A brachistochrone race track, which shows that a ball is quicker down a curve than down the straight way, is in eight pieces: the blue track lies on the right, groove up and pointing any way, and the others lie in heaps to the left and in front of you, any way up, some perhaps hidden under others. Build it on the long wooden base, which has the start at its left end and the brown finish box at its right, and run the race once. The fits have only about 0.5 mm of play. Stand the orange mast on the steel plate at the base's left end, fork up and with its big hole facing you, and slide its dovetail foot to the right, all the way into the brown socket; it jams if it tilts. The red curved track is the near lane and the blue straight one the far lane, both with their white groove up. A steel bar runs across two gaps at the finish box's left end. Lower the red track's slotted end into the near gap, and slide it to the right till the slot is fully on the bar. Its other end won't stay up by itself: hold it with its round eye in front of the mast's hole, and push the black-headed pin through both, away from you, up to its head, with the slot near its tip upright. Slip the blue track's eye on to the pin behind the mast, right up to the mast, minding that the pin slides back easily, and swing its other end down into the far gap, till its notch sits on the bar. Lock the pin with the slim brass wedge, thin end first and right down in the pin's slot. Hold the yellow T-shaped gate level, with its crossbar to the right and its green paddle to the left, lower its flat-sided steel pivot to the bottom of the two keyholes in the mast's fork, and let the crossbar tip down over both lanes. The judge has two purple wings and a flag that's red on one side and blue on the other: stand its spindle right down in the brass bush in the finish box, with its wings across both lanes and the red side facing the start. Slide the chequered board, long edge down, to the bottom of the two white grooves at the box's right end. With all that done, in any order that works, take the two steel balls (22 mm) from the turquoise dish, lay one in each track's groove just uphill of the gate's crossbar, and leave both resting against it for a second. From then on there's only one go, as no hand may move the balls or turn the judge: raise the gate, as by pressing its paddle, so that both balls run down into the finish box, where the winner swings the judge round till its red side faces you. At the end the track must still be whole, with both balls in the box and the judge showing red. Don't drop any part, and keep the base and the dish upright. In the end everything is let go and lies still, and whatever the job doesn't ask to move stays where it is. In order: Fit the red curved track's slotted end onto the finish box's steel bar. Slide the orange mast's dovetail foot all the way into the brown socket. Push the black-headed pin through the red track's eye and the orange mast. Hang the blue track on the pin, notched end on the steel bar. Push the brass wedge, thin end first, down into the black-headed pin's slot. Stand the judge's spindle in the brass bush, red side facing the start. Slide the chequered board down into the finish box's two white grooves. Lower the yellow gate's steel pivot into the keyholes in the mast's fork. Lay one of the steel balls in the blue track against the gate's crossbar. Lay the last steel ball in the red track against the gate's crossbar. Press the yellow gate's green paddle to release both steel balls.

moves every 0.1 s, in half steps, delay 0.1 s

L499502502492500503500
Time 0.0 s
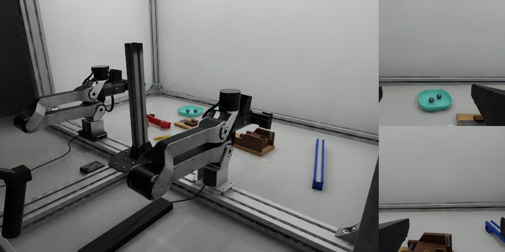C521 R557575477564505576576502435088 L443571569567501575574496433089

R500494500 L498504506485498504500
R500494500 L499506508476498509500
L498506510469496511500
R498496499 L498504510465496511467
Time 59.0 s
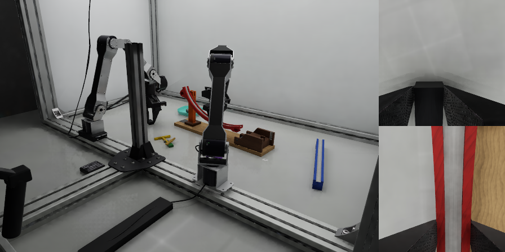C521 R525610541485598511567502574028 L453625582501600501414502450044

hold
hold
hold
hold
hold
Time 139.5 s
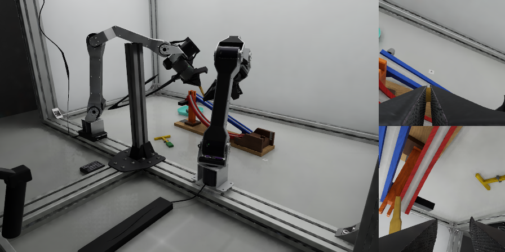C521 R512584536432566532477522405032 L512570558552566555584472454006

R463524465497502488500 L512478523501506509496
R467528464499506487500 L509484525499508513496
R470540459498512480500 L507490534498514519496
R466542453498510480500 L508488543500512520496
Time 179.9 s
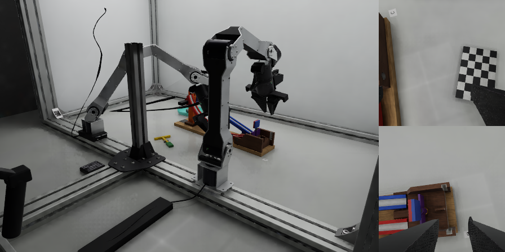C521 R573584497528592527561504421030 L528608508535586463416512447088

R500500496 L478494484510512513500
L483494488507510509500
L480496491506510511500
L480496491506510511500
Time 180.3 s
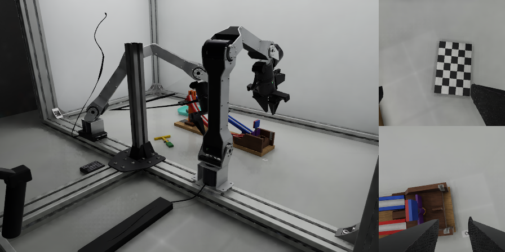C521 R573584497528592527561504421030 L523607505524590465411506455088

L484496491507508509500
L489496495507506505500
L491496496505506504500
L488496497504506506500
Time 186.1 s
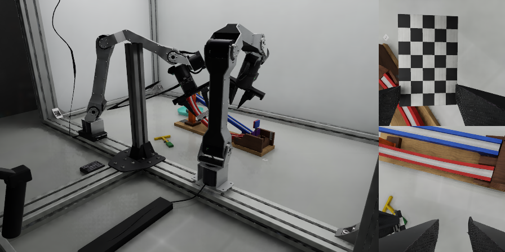C521 R539579505475592531582537456030 L512587514549582470413548489055

R438480508501478522500 L475462518504512471490
R449482507502482516500 L474470515503510477490
R450480505502484516500 L476472516505508478490
R439474505504480521500 L475472513507510475490
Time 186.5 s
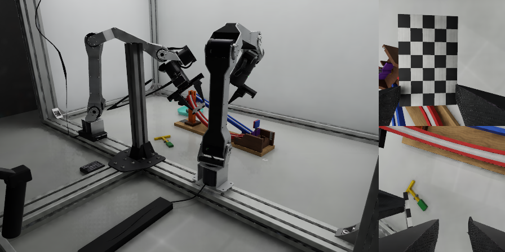C521 R529575506460587529581548467030 L508582517559574468421562498055

R448478504503482519500 L476474511505508478490
R458482502502486516500 L482480507504506484490
R461482501501488513500 L487486505503504488490
R464482502501488513500 L489486506503504488490
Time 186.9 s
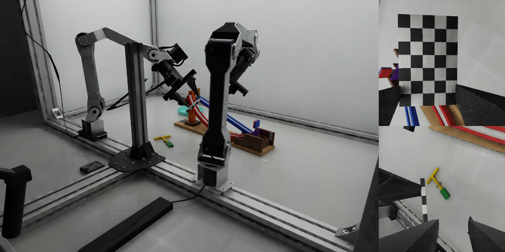C521 R519571506447581526577559476030 L504579518565569468428570503055

R469484502502490512500 L491484505503504488490
R480490502501494507500 L494488504501502492490
R482492501502494505500 L497488501
R484490502499494506500 L500490500
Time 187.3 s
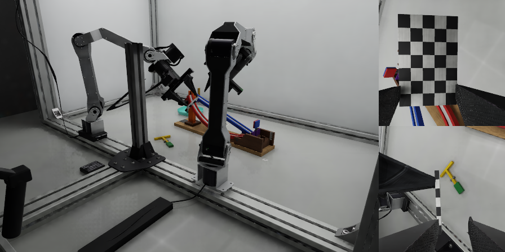C521 R515568506441577524575564481030 L503579519567567468431572505055

R485490500499494506500 L502490501
R484492502502496505500 L502490501
R484492502500496504500 L502488501
R485492500500496504500 L500492500
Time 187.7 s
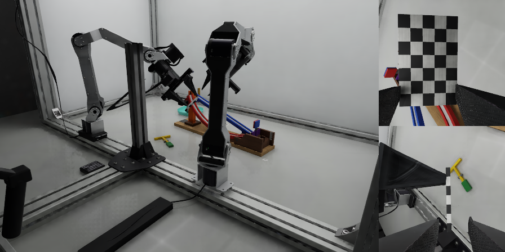C521 R512566506437574523573567483030 L503578519568566468431573505055

R489496500 L500496500
R496498500
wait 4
R490510504
R482520507502498501500
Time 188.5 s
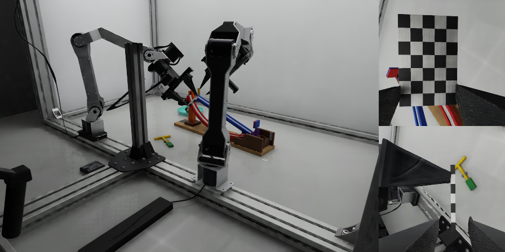C521 R511566506436573522572568484030 L503577519568566468432573505055

R476526509
R477528508
R480522507
R482518506
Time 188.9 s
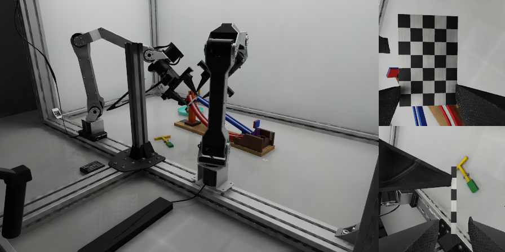C521 R507571508435573522572568485030 L503577519568566468432573505055

R485516504
R488514503
R488514503
R493508501
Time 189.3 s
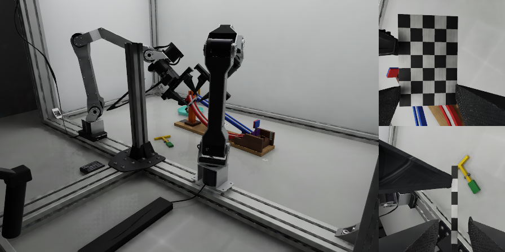C521 R504573509435573522572568485030 L503577519568566468432573505055

R493508501
R494510504
R492510503
R495508502
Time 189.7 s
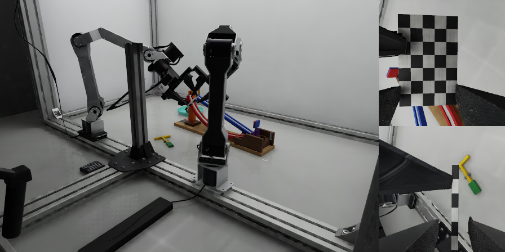C521 R503575509435573522572568485030 L503577519568566468432573505055

R499504502
R501502503500500500471
R501500503500500500471
R502500501500500500485
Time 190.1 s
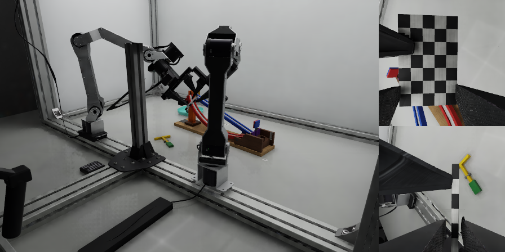C521 R503575509435573522572568485006 L503577519568566468432573505055

hold
hold
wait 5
L500500500500500500522
L500500500500500500522
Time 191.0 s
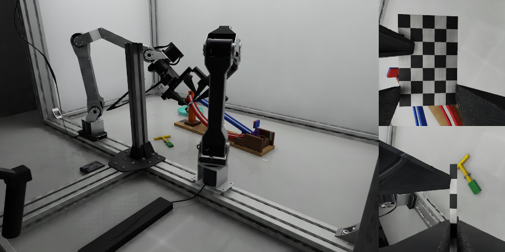C521 R503575509435573522572568486006 L503577519568565468432573505058

L500500500500500500518
hold
hold
hold
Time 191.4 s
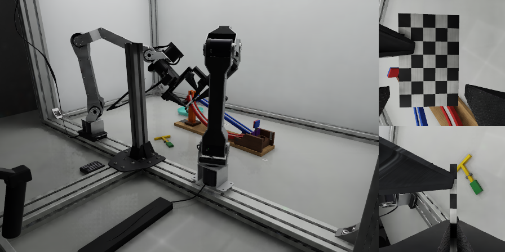C521 R503575509435573522571569486006 L503577519568565468432573505076

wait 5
R522506505499506493496 L491490505
R544512510497510486496 L481480509
R564516512494516482496 L470472515499498502500
R574514514493520480496 L467470516
R561510511494516482496 L475474513501498503500
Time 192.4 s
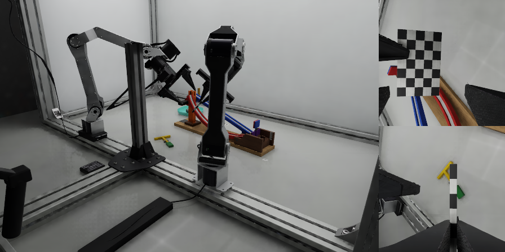C521 R513579511446581524578558477006 L498573521568566468431573505076

R560508506494516482496 L481488509499496508500
R570508504493518482496 L482500507498494514500
R568508503494518482496 L483504508498492514500
R569506501494518482496 L492514503498488519500
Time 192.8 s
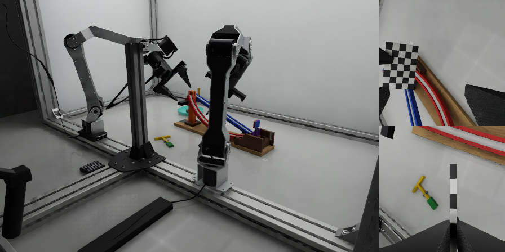C521 R525581512460588525582547467006 L494572522564571469426568503076

R574506499493518482496 L496528498497486523500
R571504498493518482496 L499532493497490523500
R570504493493518482496 L496536494501490524487
R574502490491518481496 L498534495501488524487
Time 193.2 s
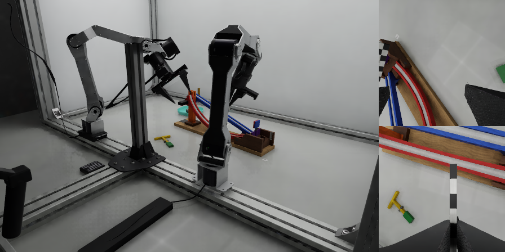C521 R539582511475594525583533456006 L493577522555579473417556495071

R572500489492518483496 L498530495501488522493
R571500487492520483496 L495530496502488525500
R575500482491520481496 L493532495502488525500
R568498483492518483496 L493530495503488523500
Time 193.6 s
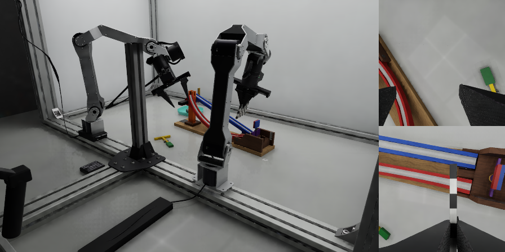C521 R553583508491597521581519444006 L492583521544587478410542487064

R569500482492518483496 L492530494505486524500
R573502477490520483496 L489532495509486525500
R563502479491518485496 L491528496508490523500
R551524483495514487496 L489530495509488524500
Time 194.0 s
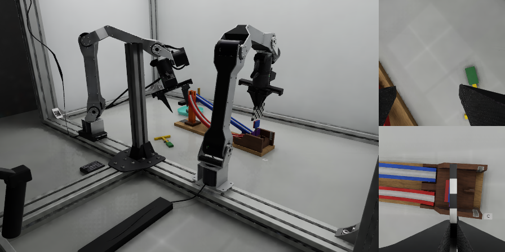C521 R566583504505599514575506434006 L490589520531594485406528481064

R546544483494512489496 L486532496512484527500
R529558484496510494496 L481536494517484531500
R511560489496506498496 L482532497518484529500
R501540494 L490520498512492518500
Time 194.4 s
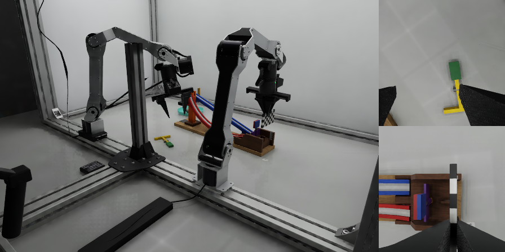C521 R572592502511599512572501430006 L486595519513599497405512471064

R502516496 L489518500514492517500
L482520501521486522500
R504498502 L488518497514492517500
R504498502 L489514500517494516500
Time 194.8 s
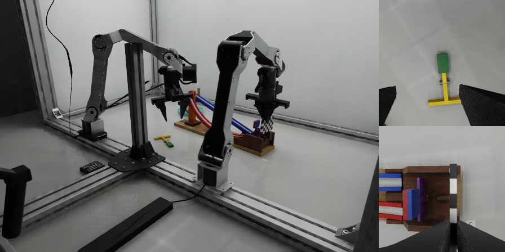C521 R571595501509599510572500430006 L484599518501600507406504466064

R504498502 L488512503521490518500
L490512498517494516500
L491512501519496512500
L490508502523494512500
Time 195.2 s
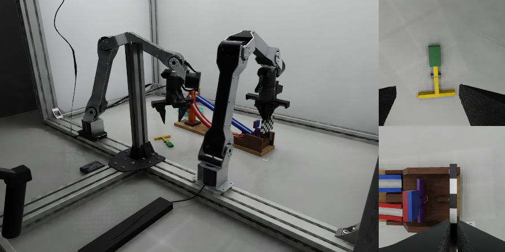C521 R571595502510599510572500430006 L482601519491598520408500461064

L489510500522494514500
L491508501525496513500
L492506503529496513500
L494504499528498512500
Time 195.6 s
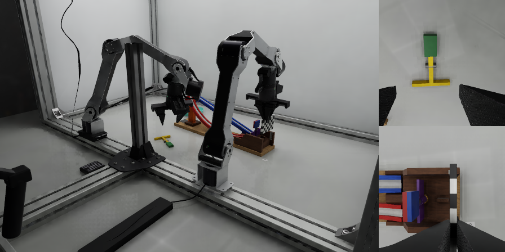C521 R571595502510599511572500430006 L479602519482591536410499457064

L496504500522498509500
L500502500512500503500
hold
hold
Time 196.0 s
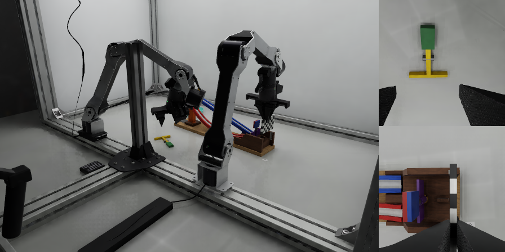C521 R571595502510599511572500430006 L479603519478587544410500456064

hold
R498496504
R497494507
R498502506
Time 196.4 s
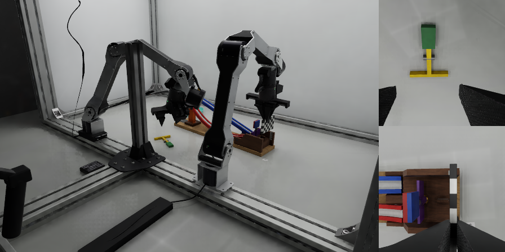C521 R572594502511599511571500429006 L479603519478587544410500456064

R497512503
R496514500
R496510500
R496506500
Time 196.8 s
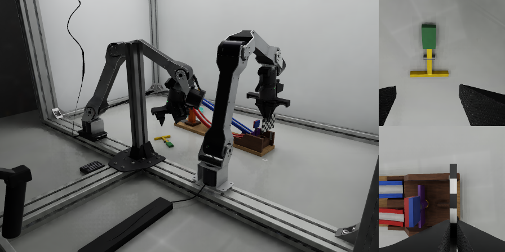C521 R572594503511599512571500429006 L479603519478587544410500456064

R496504500
R497504501
R497504503
R497502501
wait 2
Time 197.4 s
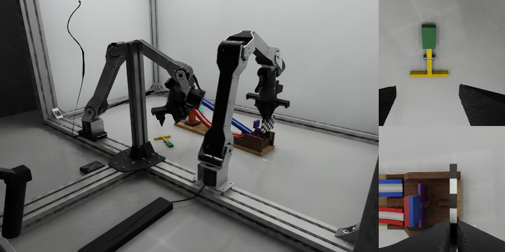C521 R572595503511599511571500430006 L479603519478587545410500456064

hold
R499502497
R499504493
R501508494
R502510496
R500506500
R500502500
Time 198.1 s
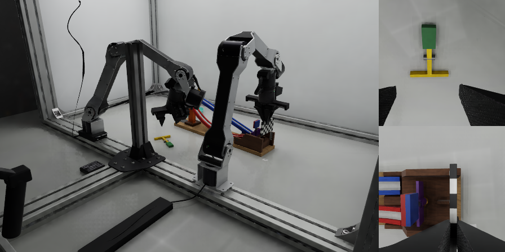C521 R571597502511599511571500430006 L479603519478587545410500456064

hold
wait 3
R503504499
R503508497
R502512496
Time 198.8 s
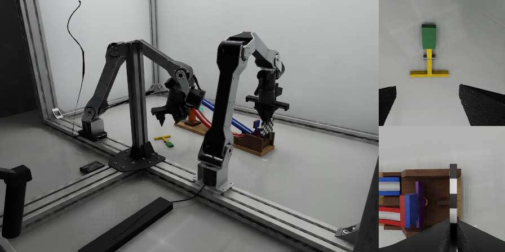C521 R572597502511599511571500430006 L479603519478587545410500456064

R501512498
R499510497500498500496
R499506497500496500496
R497506497499500502496
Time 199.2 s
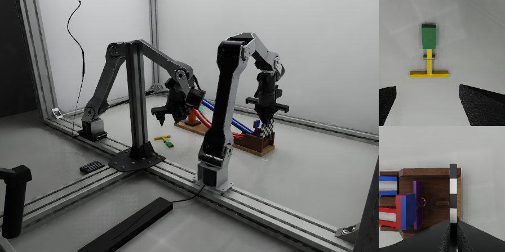C521 R572599502511599512572500431006 L479603519478587545410500456064

R496504498499506502496
R497508497499504502496
R497510497497498501496
R501512498
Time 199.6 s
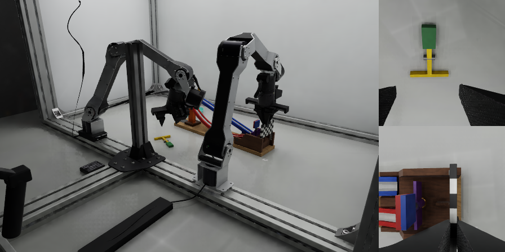C521 R572599502511599512571500430006 L479603519478587545410500456064

R504514502
R506512502
R504514502
R501516498
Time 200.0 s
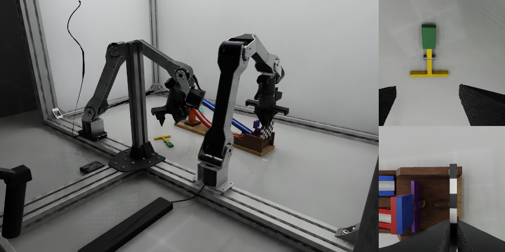C521 R572602502510599511572500430006 L479603519478587545410500456064

R501516498
R501516498
R503518499
R502516501
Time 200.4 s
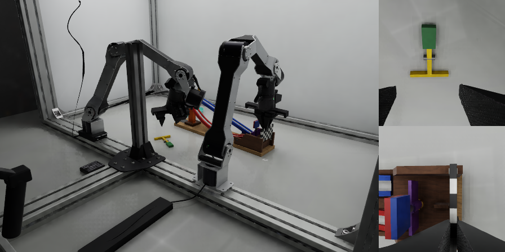C521 R572604502511599511572500430006 L479603519478587545410500456064

R502516501
R501516498
R501514498
R503508499
